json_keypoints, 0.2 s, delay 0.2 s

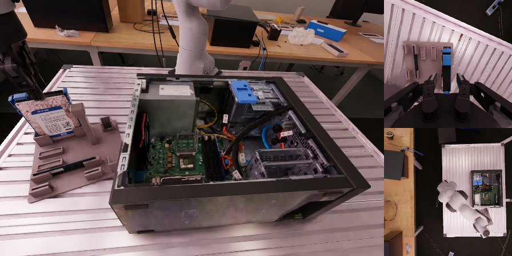R 541 -14 177, -2 0 -100, -38 -92 0, 42. Camera 586 472 445, -56 -40 -72, -65 75 9
{"arm": {"points": [543.4, -14.2, 297.4, 552.6, 15.2, 177.3, 528.7, -42.6, 177.5]}}

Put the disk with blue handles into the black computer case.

{"arm": {"points": [547.2, -14.9, 282.7, 558.7, 14.3, 162.8, 535.2, -43.4, 162.7]}}
